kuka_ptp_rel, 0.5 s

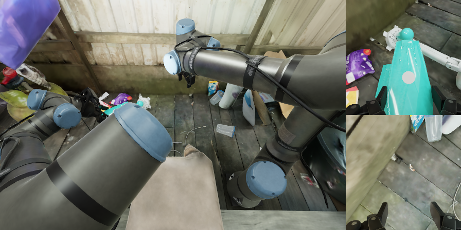R joints -47 -101 -97 -72 85 97, 514 -82 207, 7 -10 -99, -81 -58 0, 72. L joints -37 -57 -149 -73 54 108, 346 315 144, 40 -48 -78, -79 -62 -3, 75. Camera -118 0 765, 59 -2 -81, -1 -100 1

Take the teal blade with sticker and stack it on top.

R: GRIP(71.6)
L: PTP_REL {A1 -2.97, A2 -27.99, A3 -2.07, A4 32.28, A5 -0.41, A6 -3.66}
L: GRIP(60.2)
